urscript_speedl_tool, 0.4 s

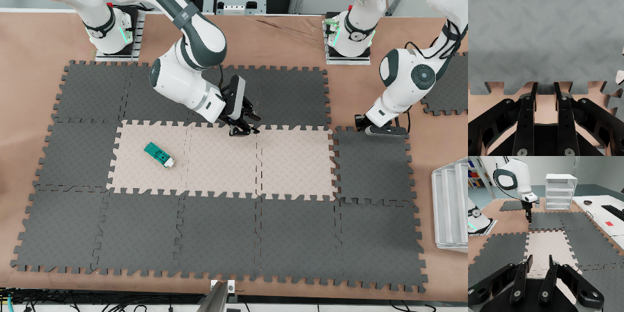R 62 814 382, 75 65 -11, -14 0 -99, 42. L 493 1005 457, -4 100 2, -100 -4 6, 25. Camera 1041, -1 95 32, 100 1 0

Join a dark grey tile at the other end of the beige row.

speedl(in_tool([0.000, 0.000, 0.000, 0.00, 0.00, 0.00]), a=5) # right
rq_move(132) # right
speedl(in_tool([-0.006, 0.003, 0.002, 0.00, -0.02, 0.01]), a=5) # left
rq_move(254) # left
